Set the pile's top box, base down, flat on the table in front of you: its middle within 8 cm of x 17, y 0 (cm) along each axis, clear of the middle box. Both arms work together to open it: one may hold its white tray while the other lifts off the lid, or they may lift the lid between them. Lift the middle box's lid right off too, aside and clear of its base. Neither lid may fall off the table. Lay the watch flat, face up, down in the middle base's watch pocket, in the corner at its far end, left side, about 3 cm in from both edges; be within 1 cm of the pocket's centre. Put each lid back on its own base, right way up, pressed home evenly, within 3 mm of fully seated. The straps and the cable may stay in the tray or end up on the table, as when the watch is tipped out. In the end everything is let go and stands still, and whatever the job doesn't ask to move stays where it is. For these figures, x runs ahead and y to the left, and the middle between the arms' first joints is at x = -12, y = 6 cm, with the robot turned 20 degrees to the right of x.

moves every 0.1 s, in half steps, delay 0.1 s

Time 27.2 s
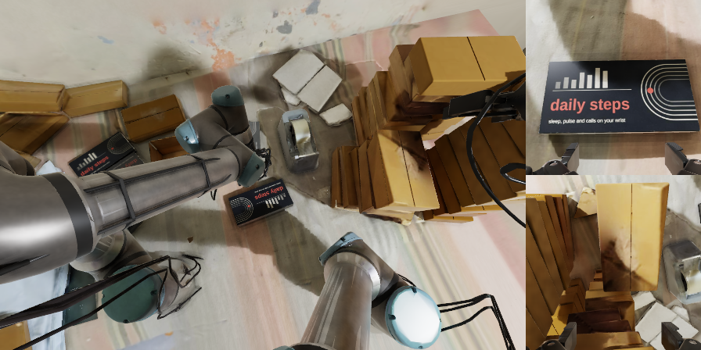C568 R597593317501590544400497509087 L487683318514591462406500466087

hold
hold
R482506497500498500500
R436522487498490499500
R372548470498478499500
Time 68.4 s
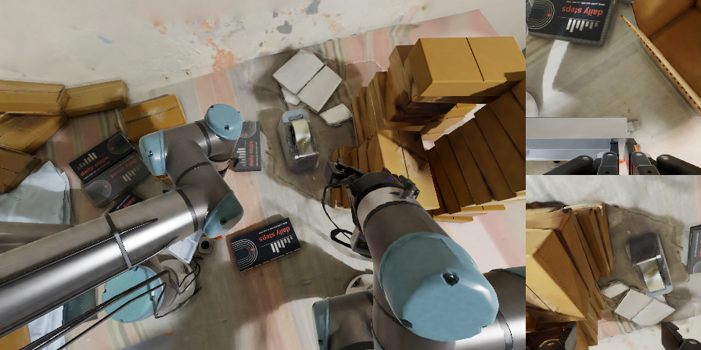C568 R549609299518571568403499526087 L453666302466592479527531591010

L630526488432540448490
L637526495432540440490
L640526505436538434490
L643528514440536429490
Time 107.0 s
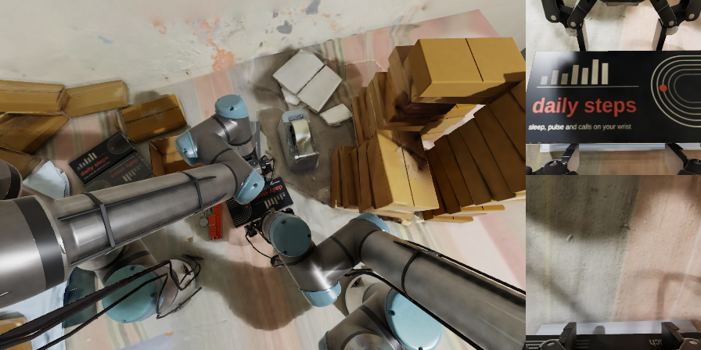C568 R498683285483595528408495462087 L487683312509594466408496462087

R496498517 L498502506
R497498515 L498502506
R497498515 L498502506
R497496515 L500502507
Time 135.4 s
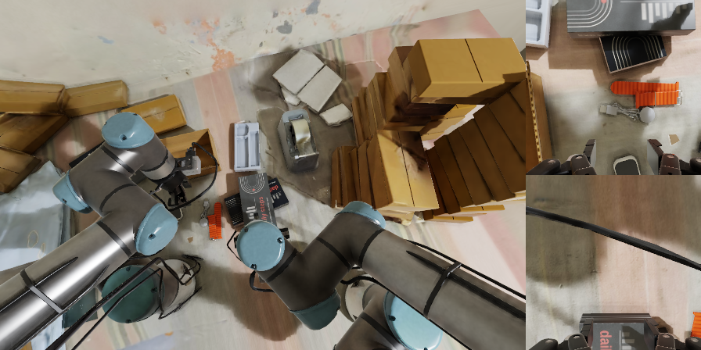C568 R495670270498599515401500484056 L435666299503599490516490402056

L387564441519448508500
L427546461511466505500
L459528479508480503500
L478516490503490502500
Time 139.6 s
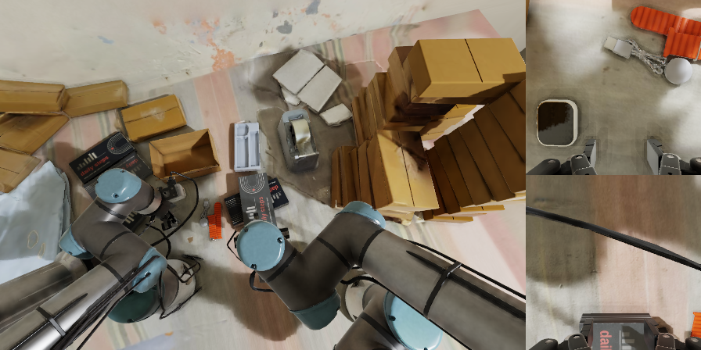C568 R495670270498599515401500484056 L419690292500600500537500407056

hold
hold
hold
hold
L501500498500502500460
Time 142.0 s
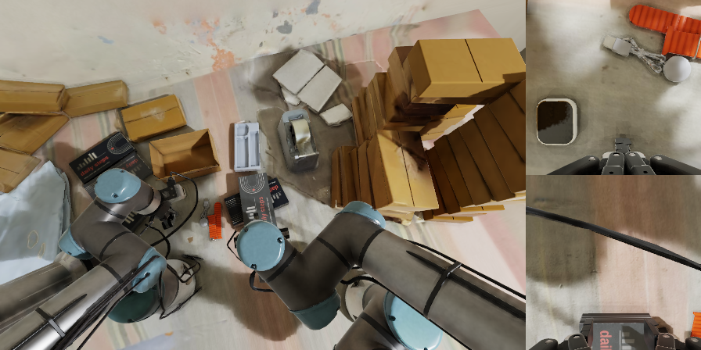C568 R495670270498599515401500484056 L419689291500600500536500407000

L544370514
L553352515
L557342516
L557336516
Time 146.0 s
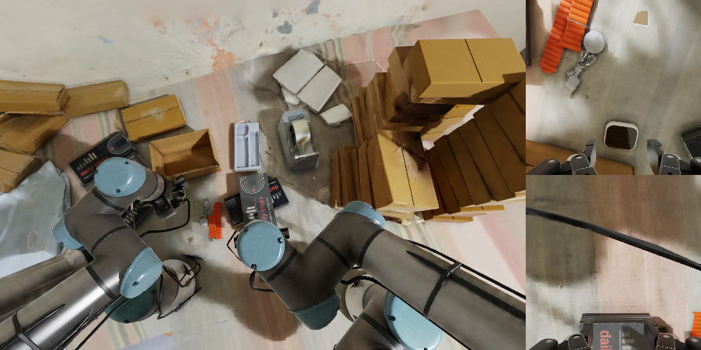C568 R495670270498599515401500484056 L423675306491598519413502451056

L494512505502510504512
L494512505502510504511
L494512505503510502500
L495510504503508502500
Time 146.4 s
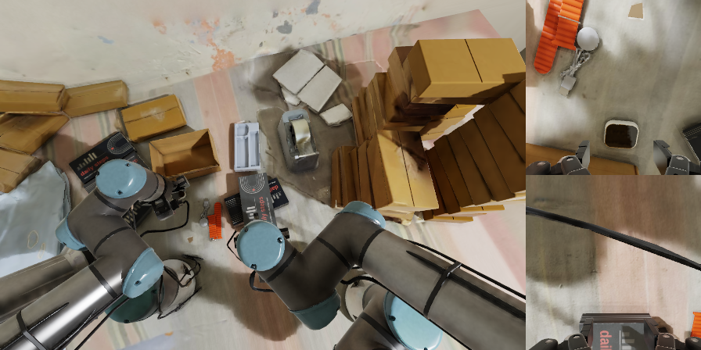C568 R495670270498599515401500484056 L422676306491597521411501455068

L495510504503508502500
L495510504502508501500
L495508504502508501500
L495508504502508501500
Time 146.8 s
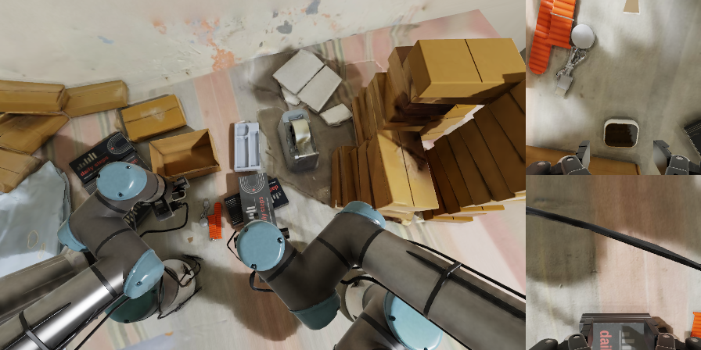C568 R495670270498599515401500484056 L421677307491597522409501458068

L495508504502506501500
L495508504502506501500
L495508504500506503500
L495508504500506503500
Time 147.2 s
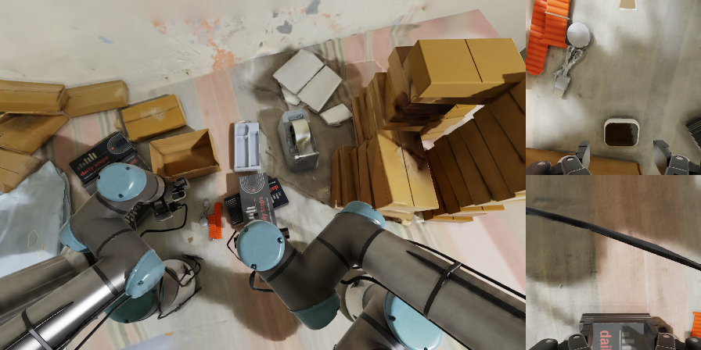C568 R495670270498599515401500484056 L421678308491597523408501461068

L495510504500506503500
L496508502502506501500
L496506502
L497504500
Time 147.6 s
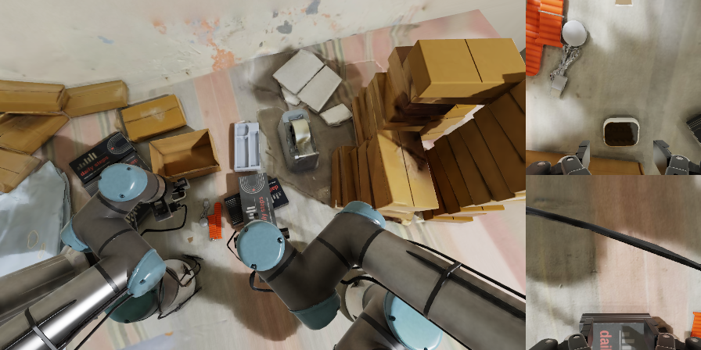C568 R495670270498599515401500484056 L421679308491597524407500464068

L497504500
L497502500
L498502499
hold
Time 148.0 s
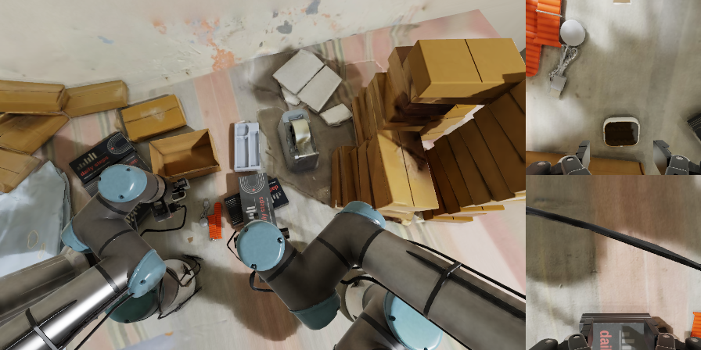C568 R495670270498599515401500484056 L421679308491597524406500465068

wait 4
L497512500
L497520505
L495526507
L495530507
L495530507
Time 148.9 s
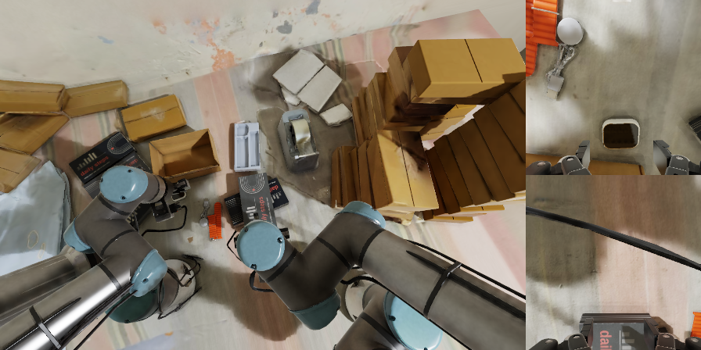C568 R495670270498599515401500484056 L420681308491597524406500465068

L498528506500498500500
L498526506
L498524506
L498522506
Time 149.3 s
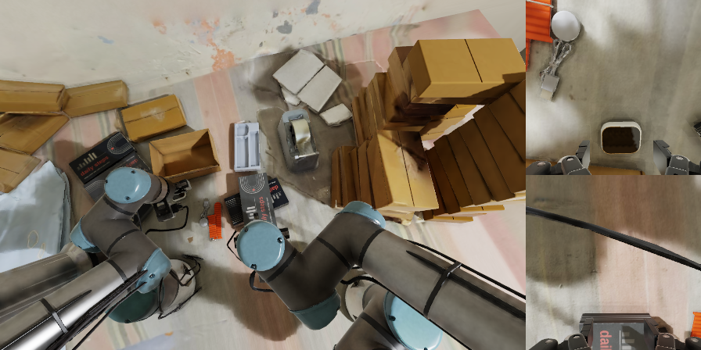C568 R495670270498599515401500484056 L420684309491597524407500464068

L498520503
L498518503
L498516503
L498514503
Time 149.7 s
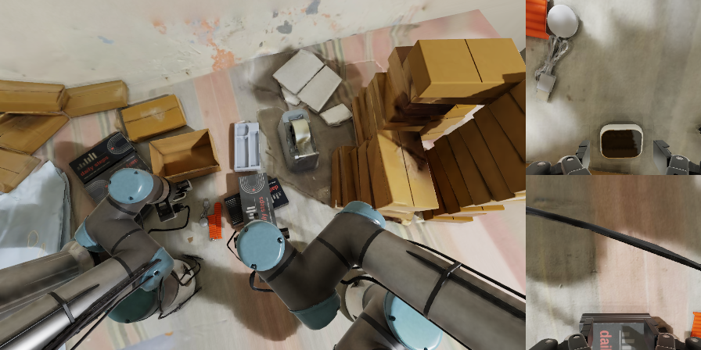C568 R495670270498599515401500484056 L420687310491597524407500464068

L499512504
L499512504
L500510503
L500510503
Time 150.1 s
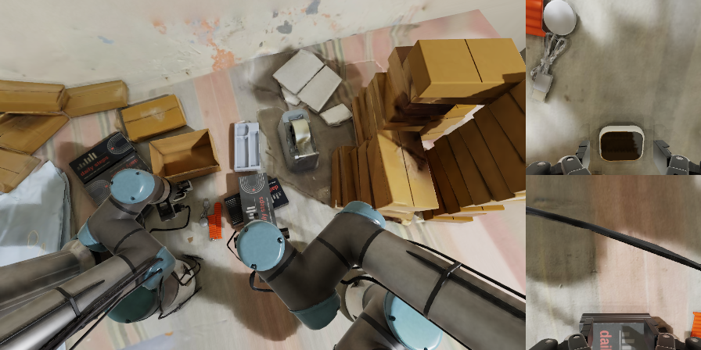C568 R495670270498599515401500484056 L420688310491597524407500464068

L499510502
L499508502
L499508502
L499508502
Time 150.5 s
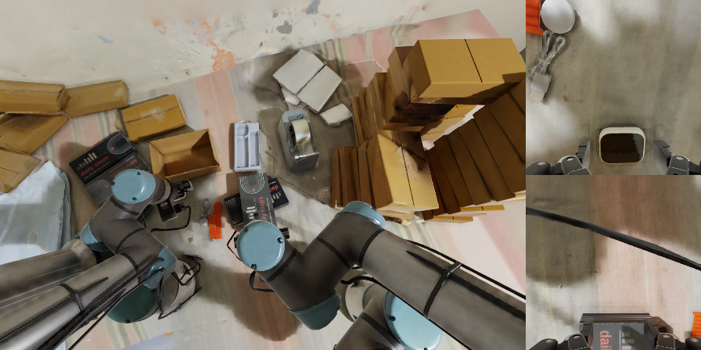C568 R495670270498599515401500484056 L419690310491597524407500464068

L499508502
L500508503
L500508503
L500508503
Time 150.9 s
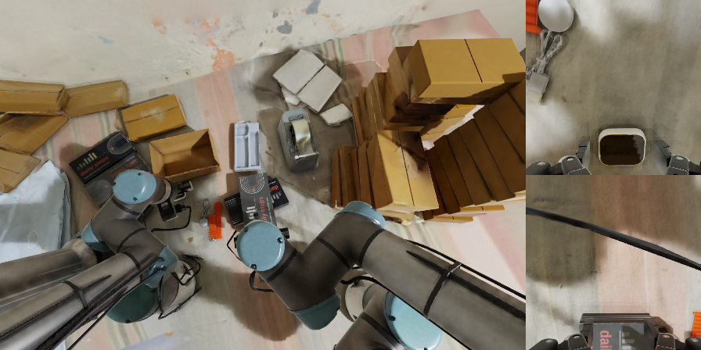C568 R495670270498599515401500484056 L419690310491597524407500464068

L500508503
L499506502
L499504502
hold
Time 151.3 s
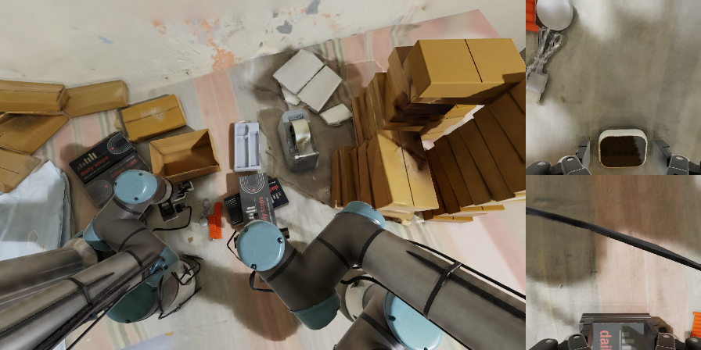C568 R495670270498599515401500484056 L419691311491597524407500464068

hold
hold
hold
L500502500500500500493
L499502502500500500493
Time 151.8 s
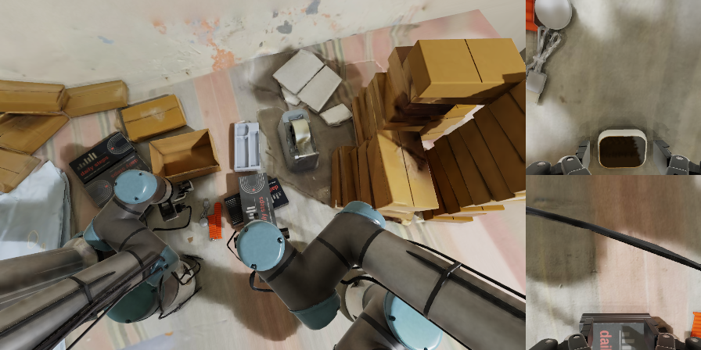C568 R495670270498599515401500484056 L419692311491597524407500464068

L499502502500500500460
L500502500500500500460
L500502500500500500460
L500500500500500500460
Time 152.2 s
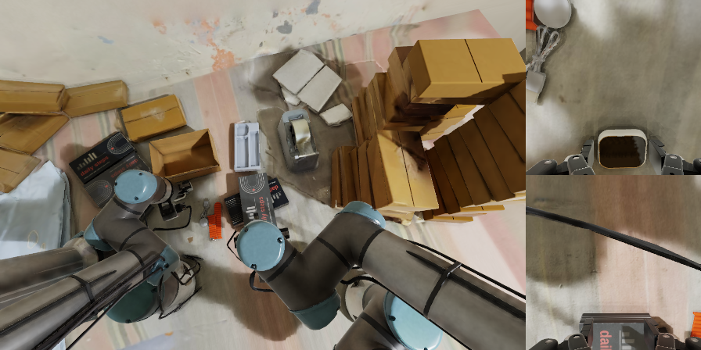C568 R495670270498599515401500484056 L419692311491597524407500464055

L500500500500500500460
L500500500500500500460
L500500500500500500460
hold
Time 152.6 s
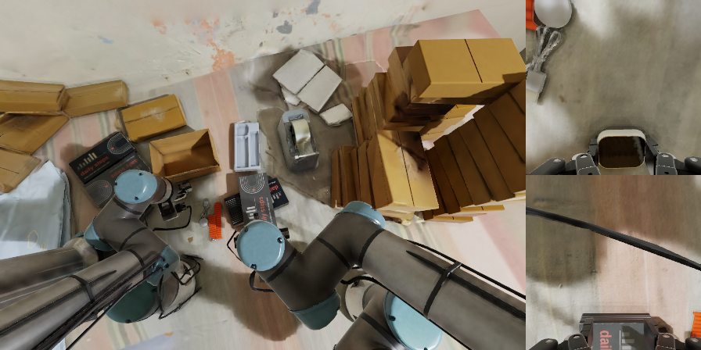C568 R495670270498599515401500484056 L419692311491597524407500464049

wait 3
L501488496
L502478494
L507436483
L512398476
L524372473
L534358472
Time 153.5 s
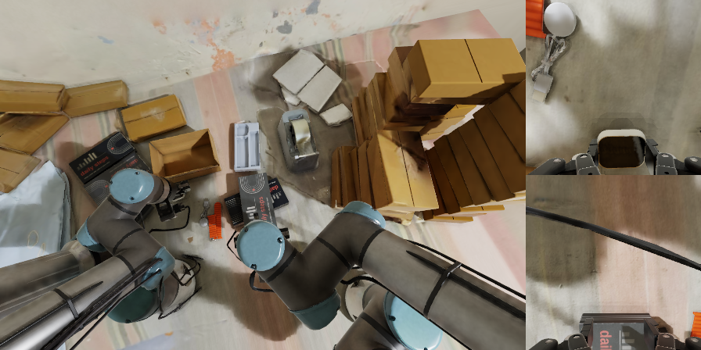C568 R495670270498599515401500484056 L420686309491597524407500464049

L542354471
L548352473
L538386477496544512490
L526422484492588521490
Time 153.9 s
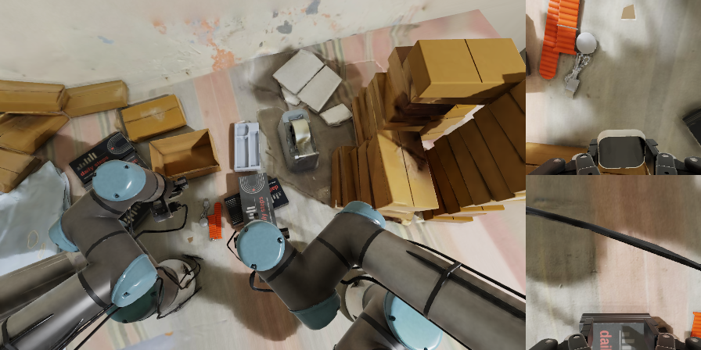C568 R495670270498599515401500484056 L425669306491597524407500464049

L514454490487630532490
L508476496485658539490
L504488501488628531490
L502492501491592523490
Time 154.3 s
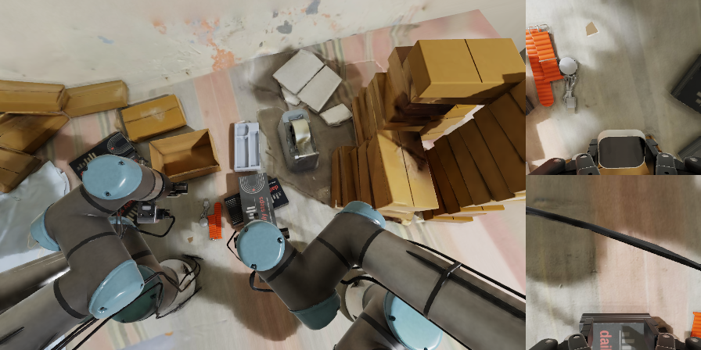C568 R495670270498599515401500484056 L427662304491597524401488509049

L502496501495554514490
L502496501498528506490
L502498501500514503490
L502496501500506500490
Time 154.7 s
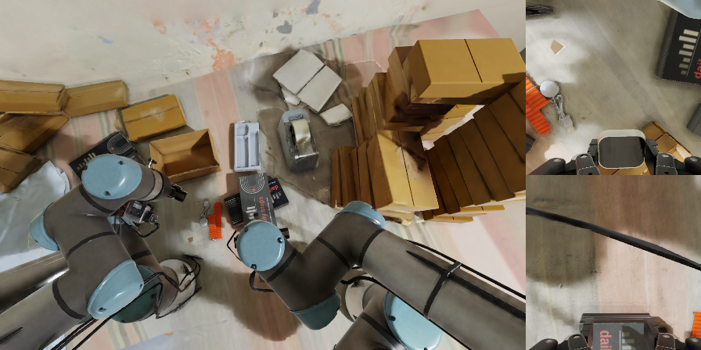C568 R495670270498599515401500484056 L427662304491597524409482538049

hold
hold
hold
L503496502500502500490
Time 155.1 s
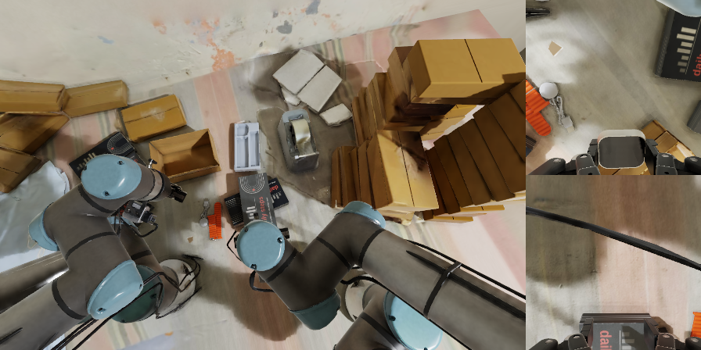C568 R495670270498599515401500484056 L427662304491597524410482539049

L513492506497506500490
L524484514496512499490
L542476524493520500490
L557470537491530499490
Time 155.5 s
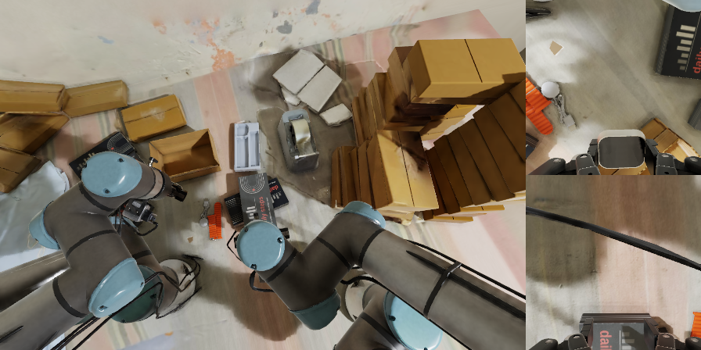C568 R495670270498599515401500484056 L428661305491597523411482542049

L574464551488538496490
L590464567486546495490
L604466585485554494490
L616472603486560493490
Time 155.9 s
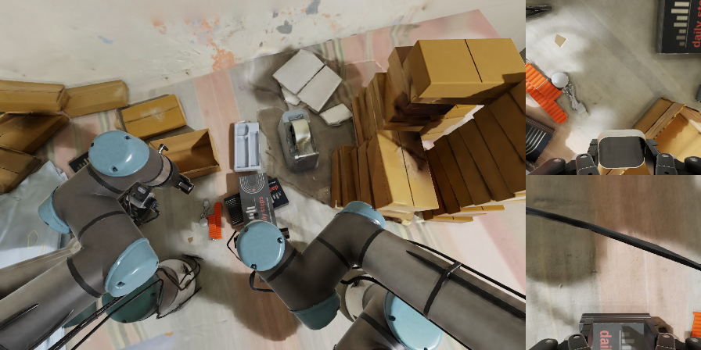C568 R495670270498599515401500484056 L436657311496598519418485555049

L625484621488564489490
L629498641489568488490
L628514655493570485490
L625530667494572484490
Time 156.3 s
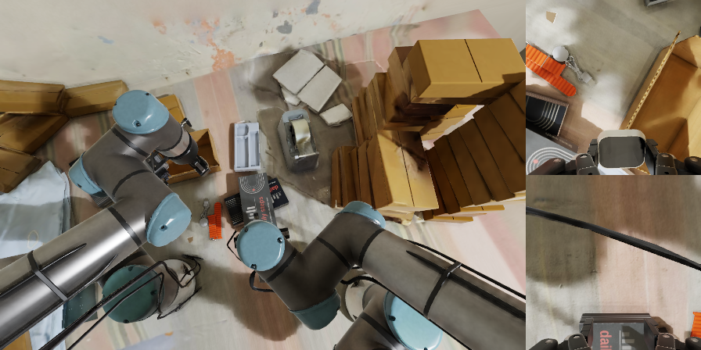C568 R495670270498599515401500484056 L451654324504599514435492575049

L615548675497572483490
L605562678500570483490
L592576676503568482490
L578586669505564482490
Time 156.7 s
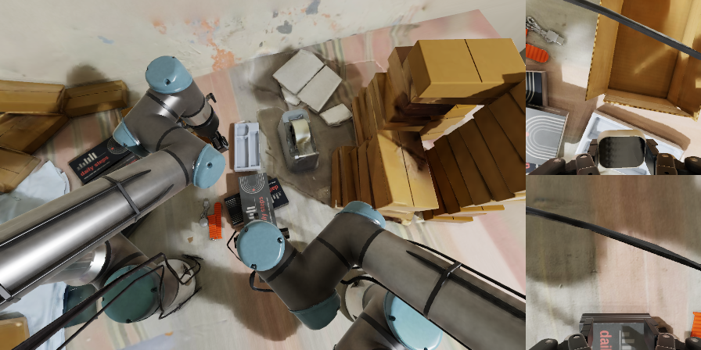C568 R495670270498599515401500484056 L465659344514599509459497591049

L564592657507558483490
L551590640509552484490
L539584619509544487490
L529572595508536489490
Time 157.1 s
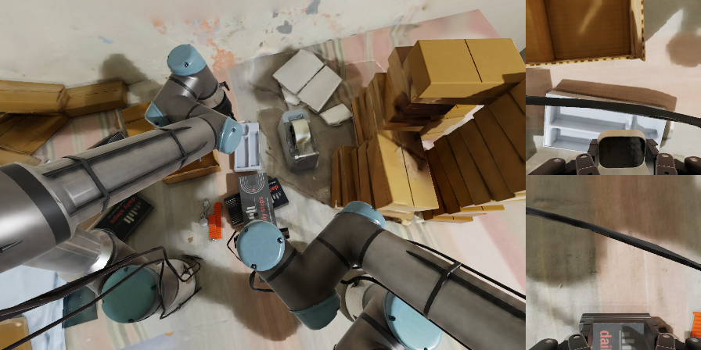C568 R495670270498599515401500484056 L474669364523597507483497599049

L518556569506526492490
L511536544505516493490
L506522526502510497490
L504512512
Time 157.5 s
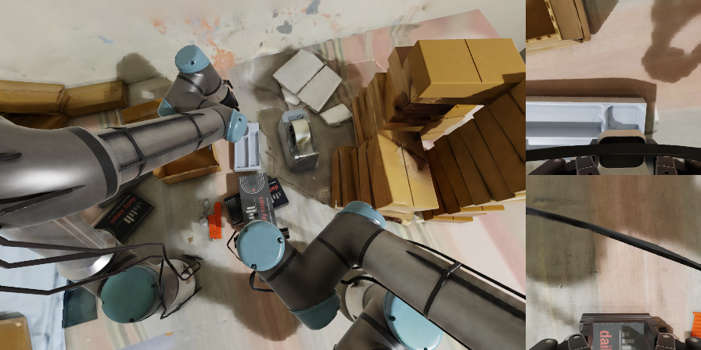C568 R495670270498599515401500484056 L476676373528596506495495600049

L501506506
hold
hold
hold
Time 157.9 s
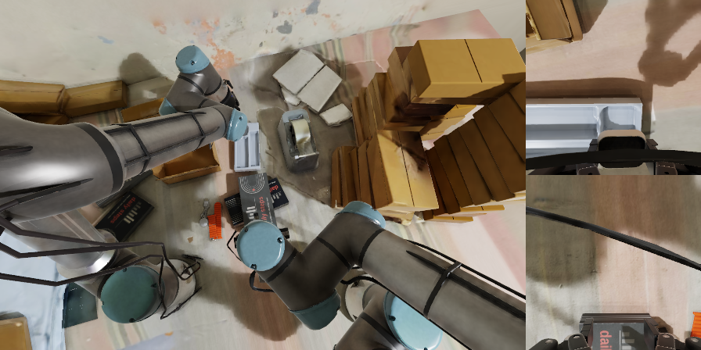C568 R495670270498599515401500484056 L476677374529596506497494600049

hold
L502508501
L499516502
L499522502
L499524502
L497526500
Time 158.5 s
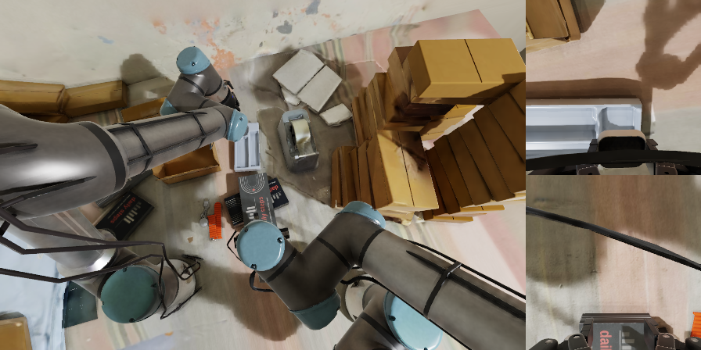C568 R495670270498599515401500484056 L477678375529596506497494600049

L496526499
L496524499500498500490
L496522499
L496520499
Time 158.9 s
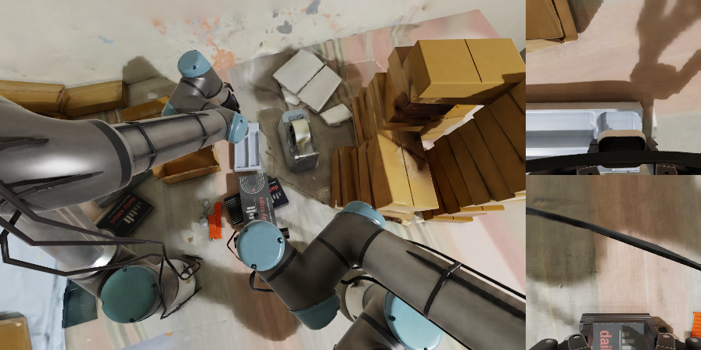C568 R495670270498599515401500484056 L476681375529596507497494600049

L497518498
L498516499
L498516499
L498514499
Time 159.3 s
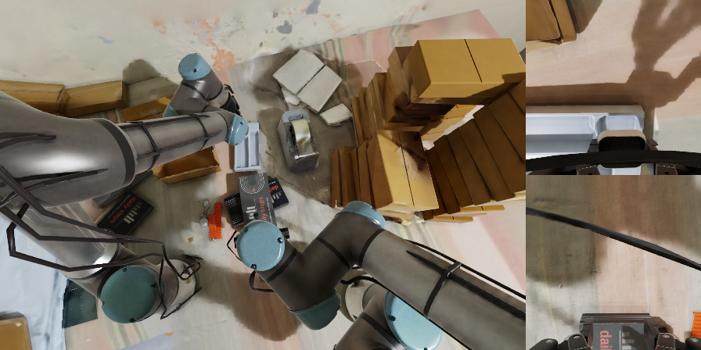C568 R495670270498599515401500484056 L476683375529596507496494600049

L498514499
L498512499
L498512499
L500512497
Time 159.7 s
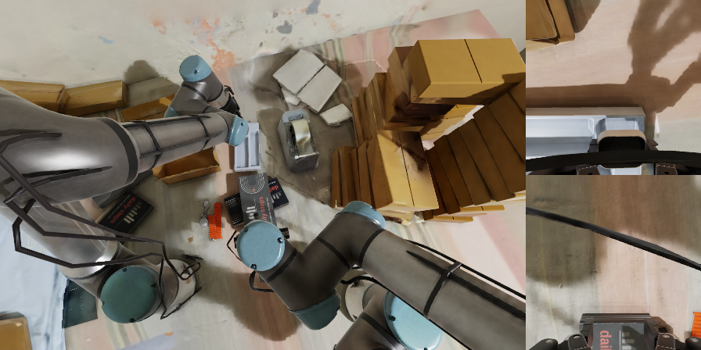C568 R495670270498599515401500484056 L476684375529596507496494600049

L500510497
L500508497
L500508497
L498508499
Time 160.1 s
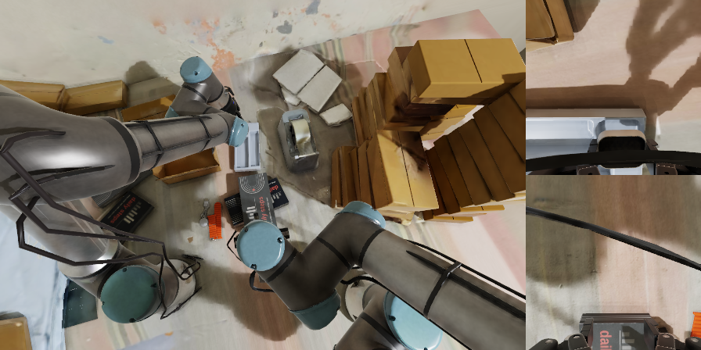C568 R495670270498599515401500484056 L476685375529596507496494600049

L498510499
L498510499
L498508499
L498508499
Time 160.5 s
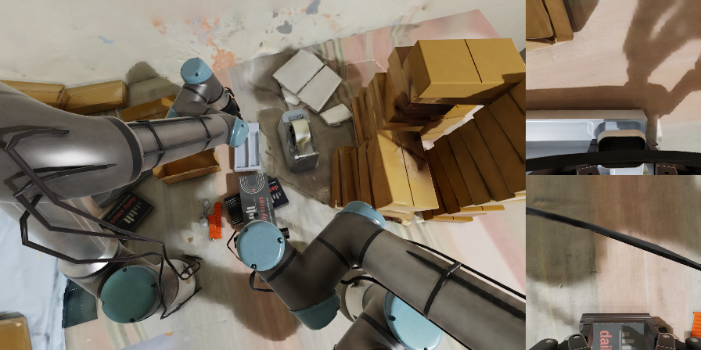C568 R495670270498599515401500484056 L476686375529596507496494600049

L498508499
L498506499
L498504499
hold
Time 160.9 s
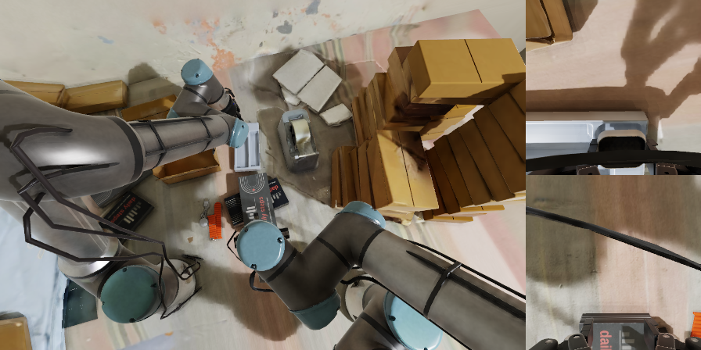C568 R495670270498599515401500484056 L476687375529596507496494600049

hold
hold
L498502496
L498502496
L498502496
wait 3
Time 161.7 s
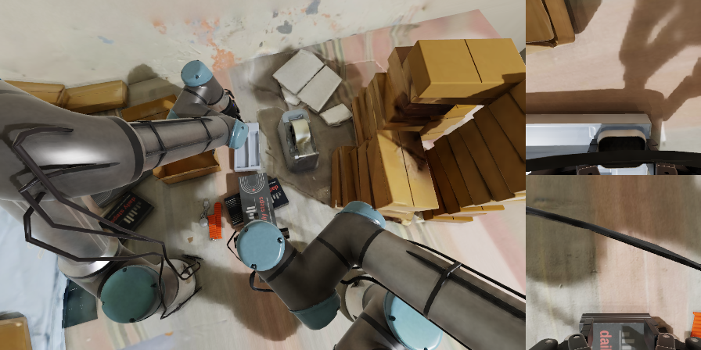C568 R495670270498599515401500484056 L476688375529596507496494600049

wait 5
L502498501500500500514
L502500501500500500507
L502500501500500500507
L500500500500500500507
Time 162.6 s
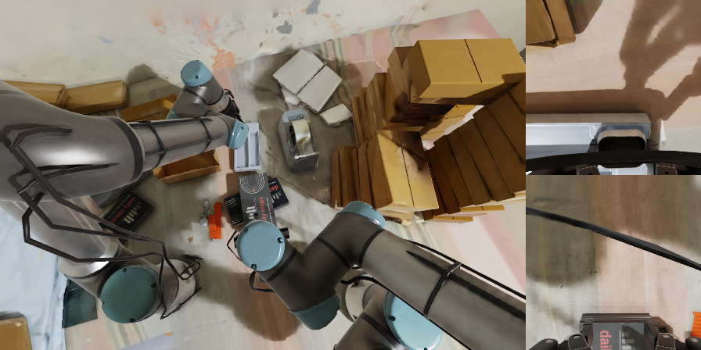C568 R495670270498599515401500484056 L476688375529596507496494600051

hold
hold
hold
hold
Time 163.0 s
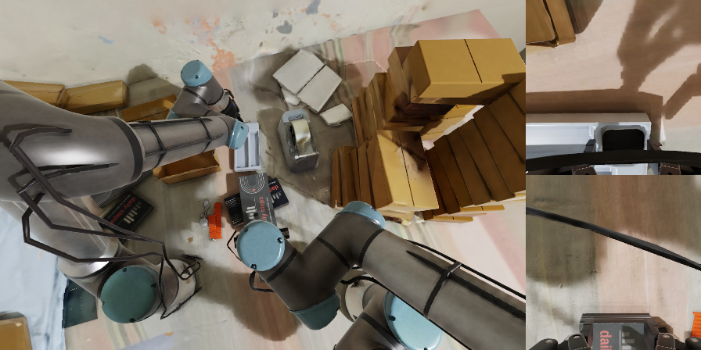C568 R495670270498599515401500484056 L476688375529596507496494600056

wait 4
L500486500
L500472500
L510432482
L519396469
L528390453
L532394444
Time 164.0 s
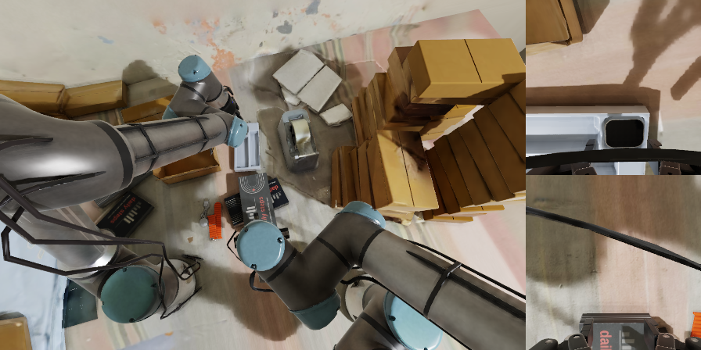C568 R495670270498599515401500484056 L476681373529596507496494600056

L532406437
L532418432
L525440447
L516460463
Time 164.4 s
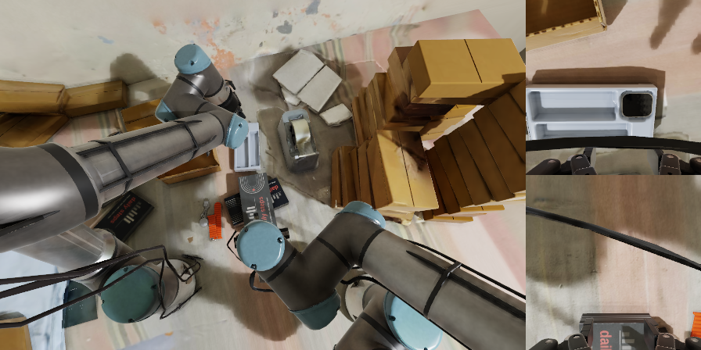C568 R495670270498599515401500484056 L480669366529596507496494600056

L509478477
L504490488
L502496494
hold
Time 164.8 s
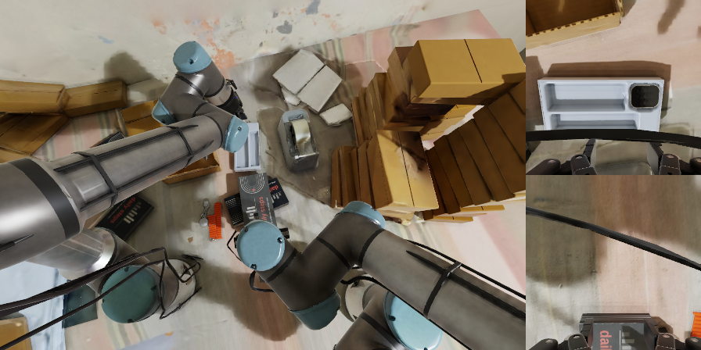C568 R495670270498599515401500484056 L482665363529596507496494600056

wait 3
L502502497497494500500
L503504492493488500500
L505508486489480502500
L506510480484472501500
L508512474481464503500
